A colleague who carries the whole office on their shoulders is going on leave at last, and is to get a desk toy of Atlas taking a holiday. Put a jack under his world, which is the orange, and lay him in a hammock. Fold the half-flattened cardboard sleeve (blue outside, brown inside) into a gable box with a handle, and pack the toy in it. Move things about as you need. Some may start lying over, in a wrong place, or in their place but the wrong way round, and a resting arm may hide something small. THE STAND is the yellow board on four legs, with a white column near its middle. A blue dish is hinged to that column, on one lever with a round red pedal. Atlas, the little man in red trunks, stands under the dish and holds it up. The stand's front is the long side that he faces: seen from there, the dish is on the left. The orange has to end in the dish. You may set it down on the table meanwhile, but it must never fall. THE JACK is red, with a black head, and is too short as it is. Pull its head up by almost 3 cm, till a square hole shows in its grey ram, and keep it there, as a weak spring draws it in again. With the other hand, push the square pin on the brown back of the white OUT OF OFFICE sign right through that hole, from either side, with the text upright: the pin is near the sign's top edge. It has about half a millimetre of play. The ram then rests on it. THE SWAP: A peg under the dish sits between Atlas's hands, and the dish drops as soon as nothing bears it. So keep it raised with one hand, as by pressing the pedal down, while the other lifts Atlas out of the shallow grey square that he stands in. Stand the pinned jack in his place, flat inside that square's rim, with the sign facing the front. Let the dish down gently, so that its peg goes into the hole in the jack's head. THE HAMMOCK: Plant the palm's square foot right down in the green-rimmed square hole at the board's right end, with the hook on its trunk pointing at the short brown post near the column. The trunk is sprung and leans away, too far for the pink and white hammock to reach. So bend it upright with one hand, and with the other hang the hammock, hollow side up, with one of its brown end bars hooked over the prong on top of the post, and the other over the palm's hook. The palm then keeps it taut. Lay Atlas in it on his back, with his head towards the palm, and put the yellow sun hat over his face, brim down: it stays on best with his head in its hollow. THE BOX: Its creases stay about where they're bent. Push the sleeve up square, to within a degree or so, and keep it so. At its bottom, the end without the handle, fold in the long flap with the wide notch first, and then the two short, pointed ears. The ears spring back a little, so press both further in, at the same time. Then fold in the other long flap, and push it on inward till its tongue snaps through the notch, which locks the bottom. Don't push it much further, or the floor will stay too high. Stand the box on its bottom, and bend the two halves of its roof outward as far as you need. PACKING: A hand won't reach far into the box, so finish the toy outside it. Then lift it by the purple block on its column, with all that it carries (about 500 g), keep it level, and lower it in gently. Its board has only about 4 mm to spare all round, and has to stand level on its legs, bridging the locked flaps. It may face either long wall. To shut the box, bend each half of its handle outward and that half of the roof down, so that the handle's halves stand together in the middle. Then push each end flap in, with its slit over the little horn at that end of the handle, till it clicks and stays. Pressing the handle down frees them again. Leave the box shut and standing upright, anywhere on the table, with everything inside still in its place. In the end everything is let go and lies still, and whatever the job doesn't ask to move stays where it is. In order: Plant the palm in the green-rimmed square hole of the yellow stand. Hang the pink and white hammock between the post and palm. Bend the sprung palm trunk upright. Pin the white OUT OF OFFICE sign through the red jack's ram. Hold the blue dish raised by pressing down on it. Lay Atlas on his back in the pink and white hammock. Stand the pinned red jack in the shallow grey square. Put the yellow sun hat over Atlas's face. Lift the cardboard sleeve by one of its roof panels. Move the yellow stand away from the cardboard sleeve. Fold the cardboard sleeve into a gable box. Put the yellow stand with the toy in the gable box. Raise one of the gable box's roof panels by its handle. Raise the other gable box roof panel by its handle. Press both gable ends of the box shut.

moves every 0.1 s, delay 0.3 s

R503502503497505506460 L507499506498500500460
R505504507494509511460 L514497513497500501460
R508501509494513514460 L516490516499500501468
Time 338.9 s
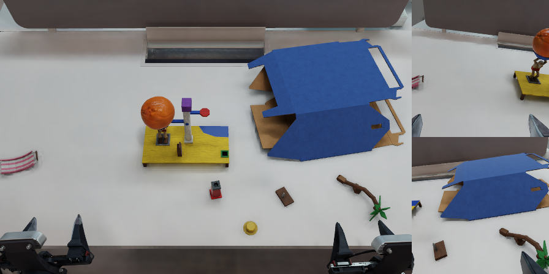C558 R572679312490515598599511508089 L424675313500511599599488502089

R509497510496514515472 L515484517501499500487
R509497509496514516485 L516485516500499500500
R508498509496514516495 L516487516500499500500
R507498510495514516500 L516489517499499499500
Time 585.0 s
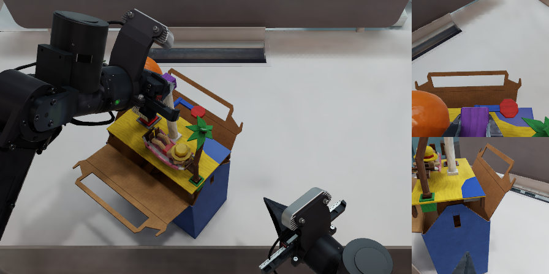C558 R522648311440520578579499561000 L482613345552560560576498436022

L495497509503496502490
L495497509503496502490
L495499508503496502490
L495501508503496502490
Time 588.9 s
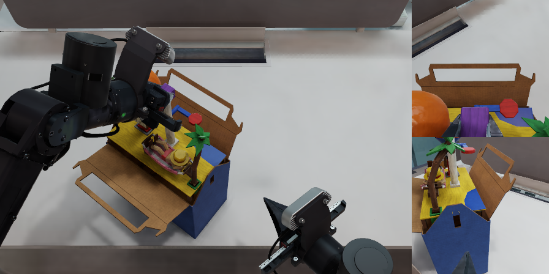C558 R522648311440520578579499561000 L481623347549561563579501438022

L496510509505496501490
L496510508505496501490
L495514508506496501490
L495518509506496501490
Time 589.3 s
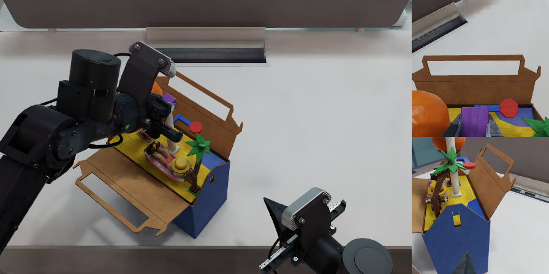C558 R522648311440520578579499561000 L481629347549561563579501438022

L495521509505496502490
L496521510505496502490
L495520509506496501490
L495520509506496501490
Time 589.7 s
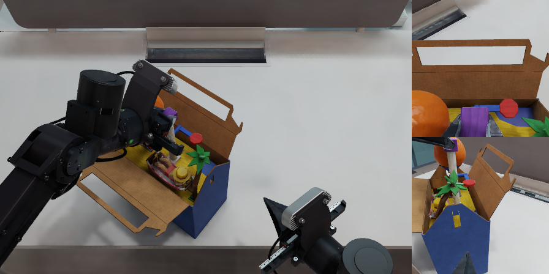C558 R522648311440520578579499561000 L481640347549561563579501438022

L495520510506496501490
L495520510506496501490
L495518510506496501490
L495514510506496501490
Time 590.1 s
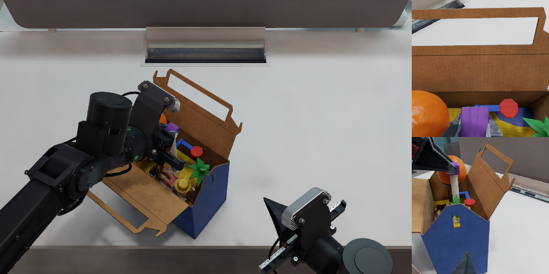C558 R522648311440520578579499561000 L481650346549561563579501438022

L495509510506496501490
L495505509506496501490
L495503509505496501490
L495502509505496502490
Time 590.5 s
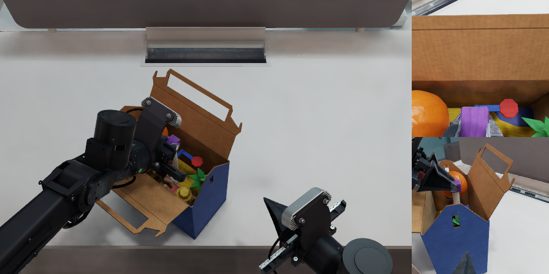C558 R522648311440520578579499561000 L481661346549561563579501438022

L495502509505496502490
L495500509505496502490
L495500509505496502490
L495501509505496502490
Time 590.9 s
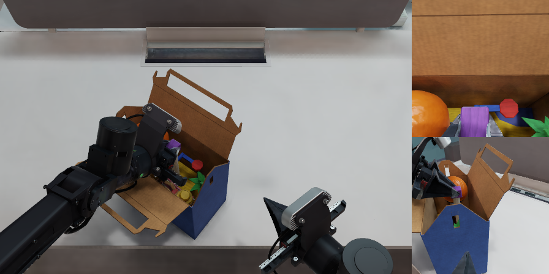C558 R522648311440520578579499561000 L481664346549560563579501438022

L495503509504496502490
L494502509504496502490
L495499510504496502490
L495498510504496502490
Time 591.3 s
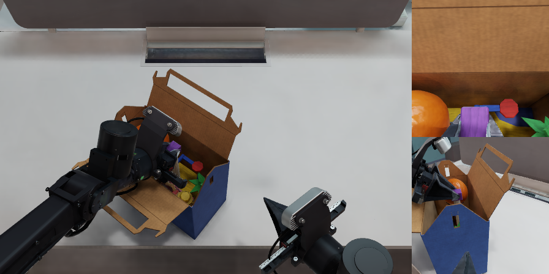C558 R522648311440520578579499561000 L481666346549560564579501438022

L495497509504496502490
L495496509504496502490
L495496509504496502490
L495497509504496502490
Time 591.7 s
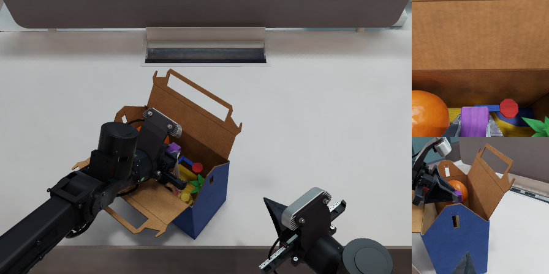C558 R522648311440520578579499561000 L481666346549560564579501438022

L495497509504496502490
L495497509504496502490
L495496509504496502490
L495496509504496502490
L496497508504497501490
L496497507503498501490
L496498506503498501490
L497499505502498502490
L498499505502498502490
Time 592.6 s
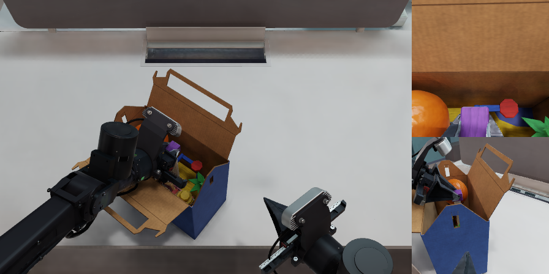C558 R522648311440520578579499561000 L480666347548559565579502439022

L497499505502498502490
L496498505502497502490
L497498505502498501490
L496498505502497501490
L497498505502498501490
L497498505502498502490
L497498505502498501490
L497498505502498501490
L498500504
L499503503501499501490
L499505503
L500506503501499500490
L499506504
L499505504
